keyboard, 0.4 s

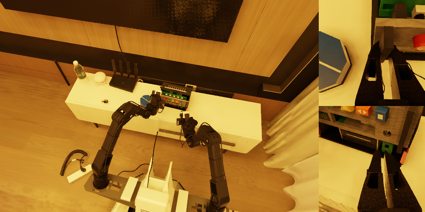R 164 1224 662, -11 26 96, 99 1 11, 2. L 8 1222 768, 22 56 80, 96 0 -27, 8. Camera 1320, 1 86 51, 100 -1 0

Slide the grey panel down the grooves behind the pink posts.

L> f1 w1 x8
